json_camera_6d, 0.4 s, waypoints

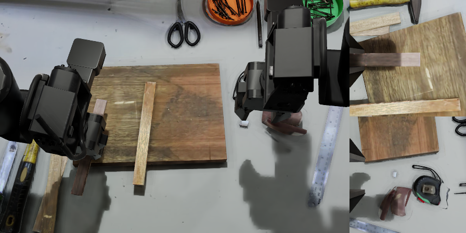R 136 -7 693, -1 33 94, 100 9 -3, 40. L -151 56 750, 0 34 94, 98 18 -6, 19. Camera 796, 0 -34 -94
{"right": {"position": [0.136, -0.007, 0.693], "rotation": [0.094, -0.940, 0.328, 0.996, 0.090, -0.026], "gripper": 0.040}, "left": {"position": [-0.151, 0.056, 0.750], "rotation": [0.192, -0.923, 0.332, 0.981, 0.182, -0.062], "gripper": 0.019}}

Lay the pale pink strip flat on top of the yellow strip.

{"right": {"position": [0.136, -0.007, 0.693], "rotation": [0.094, -0.940, 0.328, 0.996, 0.090, -0.026], "gripper": 0.042}, "left": {"position": [-0.095, 0.035, 0.758], "rotation": [0.192, -0.924, 0.332, 0.981, 0.183, -0.057], "gripper": 0.000}}
